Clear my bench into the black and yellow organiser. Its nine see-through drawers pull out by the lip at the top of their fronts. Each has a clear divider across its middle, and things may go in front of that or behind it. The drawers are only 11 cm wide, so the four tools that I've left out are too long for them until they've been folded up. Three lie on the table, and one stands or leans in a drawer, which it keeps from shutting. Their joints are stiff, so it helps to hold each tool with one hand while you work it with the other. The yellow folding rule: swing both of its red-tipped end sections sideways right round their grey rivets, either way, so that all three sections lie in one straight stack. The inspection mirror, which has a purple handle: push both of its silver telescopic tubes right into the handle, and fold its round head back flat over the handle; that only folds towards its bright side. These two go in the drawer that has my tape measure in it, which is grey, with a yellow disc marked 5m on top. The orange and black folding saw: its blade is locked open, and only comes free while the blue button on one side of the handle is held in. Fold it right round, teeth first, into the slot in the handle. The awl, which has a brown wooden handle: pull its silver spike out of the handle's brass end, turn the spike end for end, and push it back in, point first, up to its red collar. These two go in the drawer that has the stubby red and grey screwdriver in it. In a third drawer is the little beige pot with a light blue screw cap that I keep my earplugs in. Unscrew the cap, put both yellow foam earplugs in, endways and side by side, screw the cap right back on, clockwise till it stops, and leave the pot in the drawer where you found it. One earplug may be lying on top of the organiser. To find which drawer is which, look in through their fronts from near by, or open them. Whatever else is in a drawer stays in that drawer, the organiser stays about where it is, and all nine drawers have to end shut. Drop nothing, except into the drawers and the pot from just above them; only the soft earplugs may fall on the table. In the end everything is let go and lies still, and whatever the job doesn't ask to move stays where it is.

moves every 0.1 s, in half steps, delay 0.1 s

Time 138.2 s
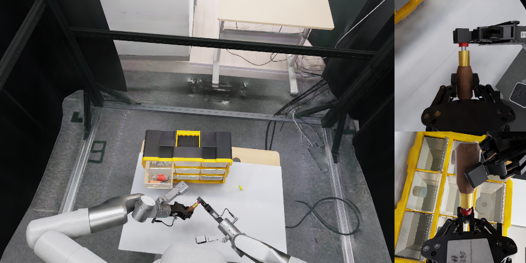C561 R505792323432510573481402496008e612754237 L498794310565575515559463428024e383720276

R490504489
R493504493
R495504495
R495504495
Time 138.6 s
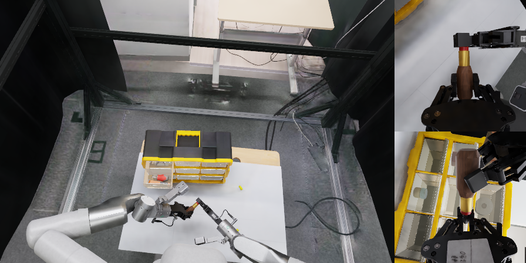C561 R504792322432510573481402496008e612754237 L498794310565575515559463428024e383720276

R495504495
R495504495
R495504495
R495502495
R495502495
R505500503498500500508
R516500512498500500508
R537496490500500500507
R554490469
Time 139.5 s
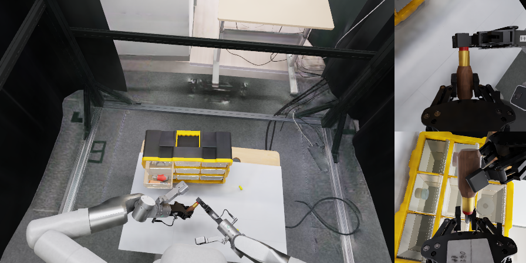C561 R504792322432511572482402497014e612754237 L498793310565575515559463428024e383720276

R552494459
R527500478492496487528 L490480502503510504490
R503508495484490476528 L481458507505518507490
R493498507484488474519 L476444518509518507490
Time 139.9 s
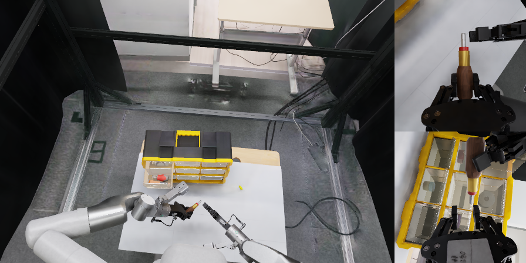C561 R512793316431518570476403501032e618746233 L497791309564576512556464425024e383719275

R494496511486488474505 L476442518509518507490
R494496511486488474500 L476444514509518507490
R496496511486488476500 L476442518509518507490
R494494511486488476500 L476444518509518507490
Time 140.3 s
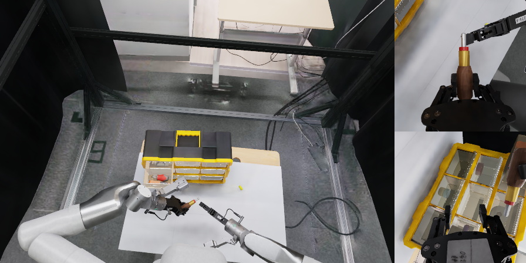C561 R510795316430538561459409509044e620742236 L493782311562578507547470417024e382714274

R492496511486488474500 L477444520509518505490
R487494510486488476500 L476444518509518505490
R488494512486488476500 L474444518509518507490
R488494512486488476500 L474442518509518507490
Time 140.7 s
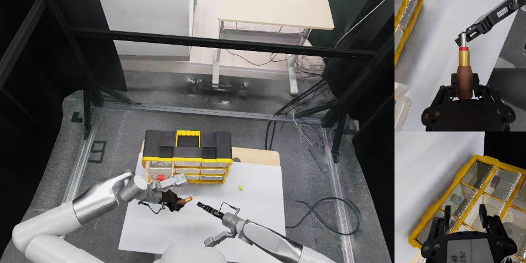C561 R508797316435560546440422517044e618742244 L488770313559581501534477409024e381710273

R490494514486488476500 L476442518509516507490
R490496514486488476500e468516556 L478444516509518507490
R490498514486488476500e463516560 L478444516507518507490
R480500527489488471500 L468464531509514505490
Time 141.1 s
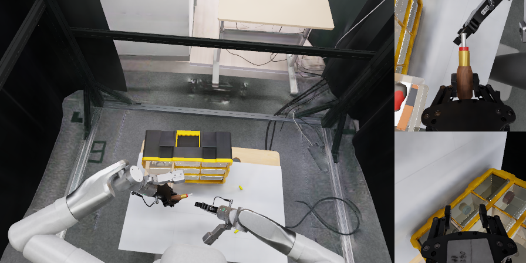C561 R507798316443575534426435519044e614744254 L484760314556583498523483404024e381706273

R473504545493488469500 L458488545509512505490
R463504548493488469500 L451502548507512505490
R465508548493488467500 L451500548507510505490
R465508548493488467500 L453500548507510505490
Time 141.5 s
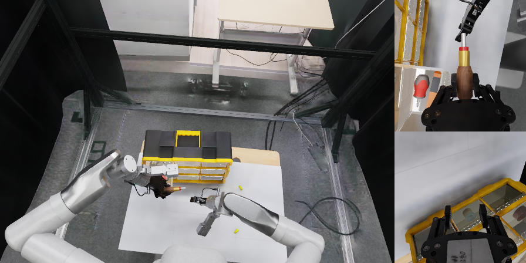C561 R502800322461590522411458516044e599745273 L476756323552585497511490401024e382703274

R467508548493488467500e411446593 L453500548507512505490
R479502532497494480500e449440565 L472502529504506501490
R487500534499496480500 L476502526504504501490
R487506530497494478500 L472502527505506503490
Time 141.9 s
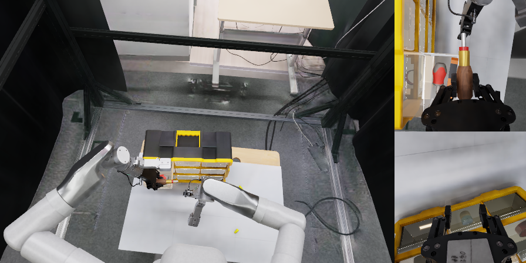C561 R497802329478596515403476511044e584738288 L468755330550587498504495400024e382701274

R478504530497492480500e434454543 L468500529505506503490
R489502518498496488500e462450530 L482500517
R495498521500498488500 L484502515500502502490e502482500
R495500519498498488500 L484502515502504502490e504478501
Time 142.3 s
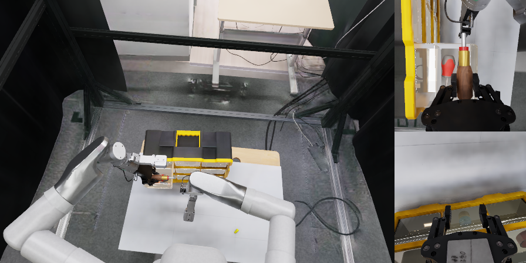C561 R494804333489599512401488507044e574731294 L464755334548587498500497400024e382700274

R490500516496498490500e460462518 L482502517
R492502513497498492500e468454517 L486502514502500502490
R497498519501498492500 L487502510500502502490
R496498515501498492500 L489500510
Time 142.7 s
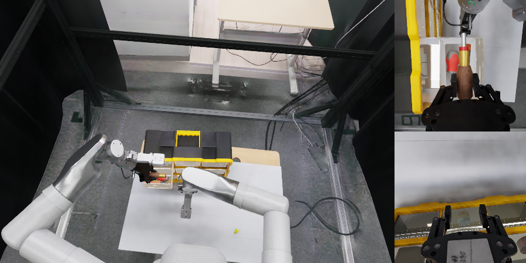C561 R492805335495599509400495505044e567725298 L461755337547588498498499400024e383698274

R496500511499498494500e471466511 L489502510502502502490
R494500511499498494500e469458511 L489502510e504484499
R500496516501500494500 L493502505e504480499
R499496508 L493500505
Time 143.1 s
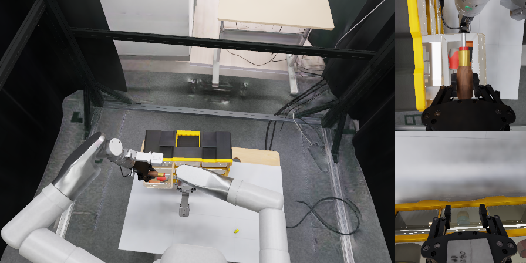C561 R491805336500600508400500504044e562720299 L460755338547588498496500400024e383696275

R501498504 L496500503
hold
Re498488502
Re498488502
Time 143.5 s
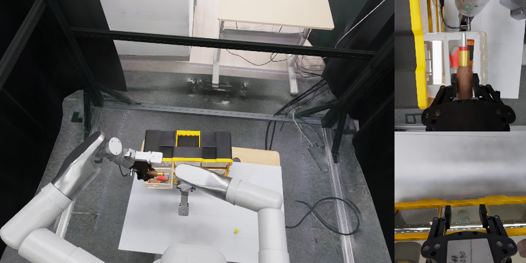C561 R491805337500600508400500504044e561719299 L459755339547588498496500400024e383695275

R501496506
R499496504
R498498502
R498498502
hold
R498498502
R498498502
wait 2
L502512502
L504522501
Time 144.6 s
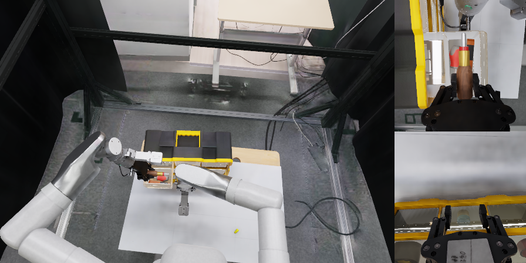C561 R491805337500600508400500504044e560718299 L459756339547588499497500400024e383695275

L502530498
L501528496
L501524496
L499516496
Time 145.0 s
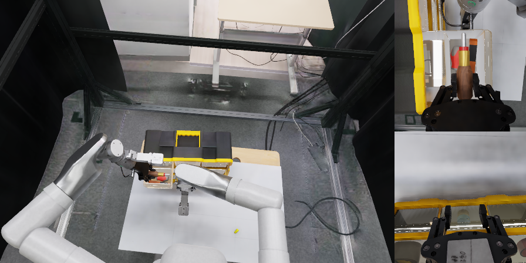C561 R491805337500600508400500504044e560718299 L460760340547588499497501400024e384696275

L499514496e502490500
L499514496e502488500
L499514496
L502514498
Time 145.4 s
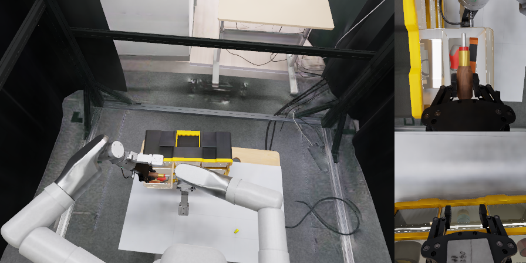C561 R491805337500600508400500504044e560718299 L459763339547588499497500400024e384695275

L502514498
L501510496498502500514
L501506496498502500507
L500504498500500500505
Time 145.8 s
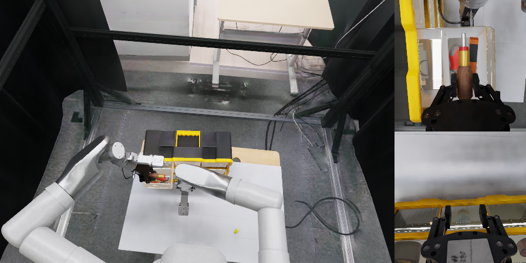C561 R491805337500600508400500504044e560718299 L460764339547588499496500400028e384695275

L499504496
L499502496
L499502496
hold
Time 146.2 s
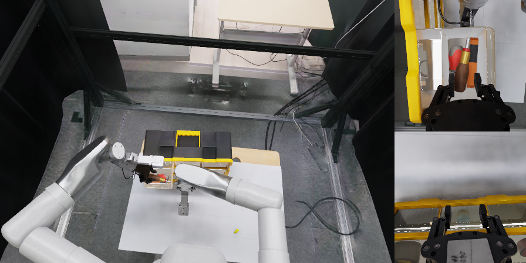C561 R491805337500600508400500504044e561718299 L460765339547588499496501400031e384695275

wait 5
R498486474500498510460 L500476500
R496472446499494520460 L500450500
R495464432500492524468 L501432506
R497478458500494514488e540466494 L501456506
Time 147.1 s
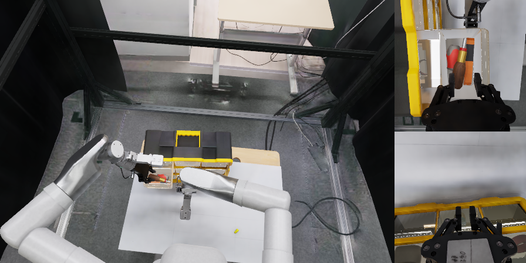C561 R490801331491599508400491503006e568716299 L459759338546589498496499400031e384694275

R497480458500494514500e536462494 L480484515504500499494
R502472447500494516500 L459500523504502499494
R501468429497494521500 L444504529504500501495
R499480456498496514500 L464504518
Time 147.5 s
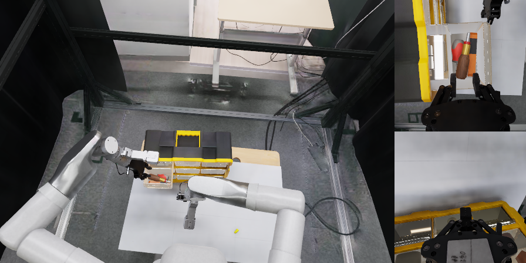C561 R490796321478597507402478499000e578712296 L454756341547589499495502400026e383694273

R498476460499494516500 L466506515504498499500
R494464450499492522500 L454510519e496494488
R496464446499492522500 L449512522504498499500e496490490
R495464470503506522500 L453518524508500501500
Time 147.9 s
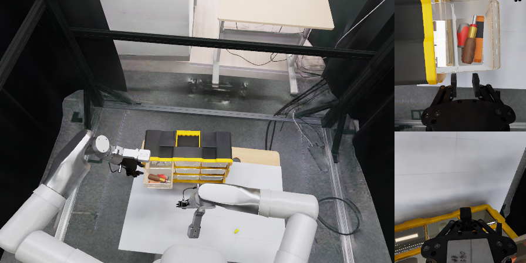C561 R489791313466594505406467496000e587711293 L448758344547588501495504400025e382694272

R495462491508520523500 L455526523514500498500
R493458507512526524500 L468542515519498493500
R492458513512526524500 L483554505523500490500
R493456517512524524500 L501564492525502490500
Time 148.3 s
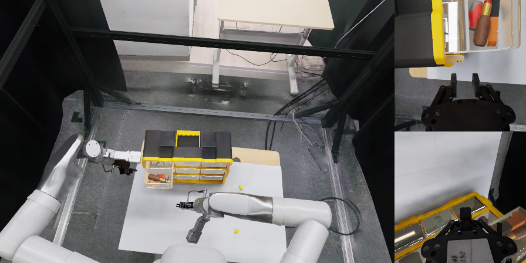C561 R487782312451585517414449506000e597713287 L439764349549586512495517402025e379697267

R493454519512524524500 L507570491527500490500
R493454519510526525500 L512574486526502488500
R491456520510526525500 L512574486524502488500
R491456520512524524500 L512574486524500488500
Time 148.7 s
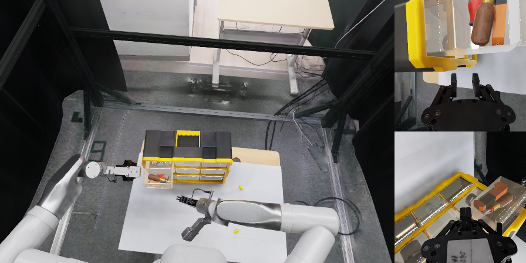C561 R485772317442573535427434517000e602715283 L441777349555578529496537407025e375704258

R491458520512524522500 L512574486525500490500
R484466517510524523500e497540496 L510576484523502490500
R478472512510524525500e486548502 L510576484522502488500
R454488501509512531500 L508578487525500490500e502522512
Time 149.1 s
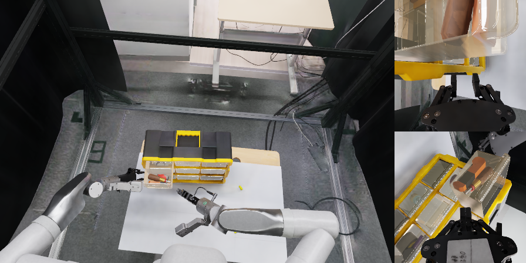C561 R484764323439561551440423522000e603719281 L443788348560568542498554416025e374708255

R435500498509500535500 L508580485523500490500e506526523
R429520497507498533500 L516570485521502491500
R428530495505498532500 L518564487521502493500
R448528490501498522500 L515544490514502496500
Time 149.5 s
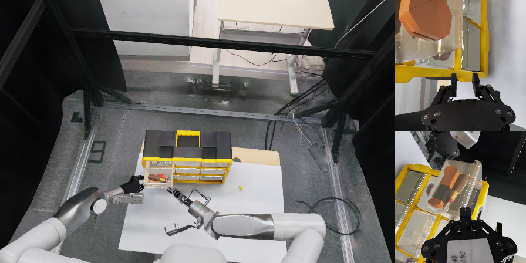C561 R471762325429538559465408517000e598733281 L446802347566552555503571430025e376712260

R448528492503498522500 L522538488512500498500
R435522496506498527500 L534528499522498499500
R446528490503496520500 L533528491514500500500e511532519
R476516512499498508500e480532491 L543524491516498501500e511536517
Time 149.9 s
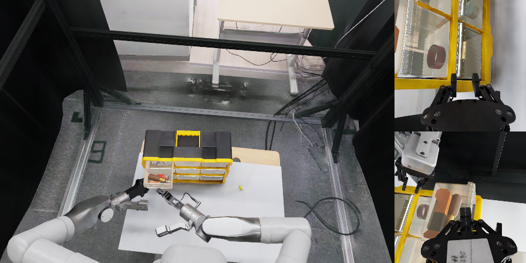C561 R461765325423522559481403512000e591744281 L451808346566543562505579439025e379716267

R493506535e493512497 L557512503525494502500
R501500559 L580510494525496502500
R501500569 L580506496525496502500
R502498552 L556504493516498501500
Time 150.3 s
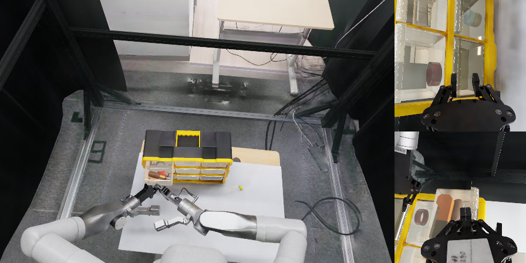C561 R459767332422521558483402513000e589747280 L461810347562533571505589454025e382724272

R502498554 L556504495516498501500
R497500561 L561500503523496503500
R500498553 L556502497516500501500
R502496552 L552504498516498501500e528546512
